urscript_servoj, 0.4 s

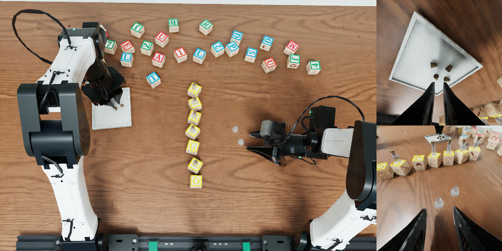R joints -9 108 36 -11 -65 -81, 277 -146 31, 21 88 -43, 97 -24 -1, 40. L joints 1 129 99 -69 9 -39, 389 239 36, -16 -15 -98, 67 -74 1, 16. Camera 20 42 877, 34 -1 -94, 0 -100 2
servoj([-0.1600, 1.8838, 0.6334, -0.1833, -1.1381, -1.4166]) # right
rq_move(144) # right
servoj([0.0120, 2.2562, 1.7217, -1.2039, 0.1545, -0.6873]) # left
rq_move(210) # left

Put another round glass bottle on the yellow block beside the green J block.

servoj([-0.1578, 1.8860, 0.6334, -0.1822, -1.1448, -1.4109]) # right
rq_move(145) # right
servoj([0.0154, 2.2633, 1.7209, -1.2048, 0.1357, -0.6897]) # left
rq_move(208) # left
